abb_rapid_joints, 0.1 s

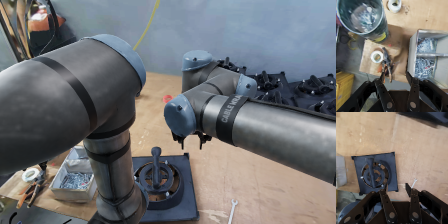R joints -33 -88 -105 -78 89 45, 370 56 227, 0 -3 -100, 19 -98 3, 58. L joints -12 -87 -125 -57 87 63, 235 622 113, 6 0 -100, 24 -97 1, 70. Camera -117 27 729, 78 18 -60, 22 -97 0
T_ROB_R: MoveAbsJ [-33.5,-87.7,-105.4,-78.2,89.3,45.2], vmax, fine, tool0;
T_ROB_R: g_MoveTo 58.0;
T_ROB_L: MoveAbsJ [-12.3,-87.1,-124.9,-57.3,86.9,63.4], vmax, fine, tool0;
T_ROB_L: g_MoveTo 69.9;

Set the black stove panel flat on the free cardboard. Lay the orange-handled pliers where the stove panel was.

T_ROB_R: MoveAbsJ [-30.3,-102.1,-97.8,-76.5,96.0,45.0], vmax, fine, tool0;
T_ROB_R: g_MoveTo 51.7;
T_ROB_L: MoveAbsJ [-11.7,-94.1,-123.4,-52.7,90.3,62.2], vmax, fine, tool0;
T_ROB_L: g_MoveTo 70.3;
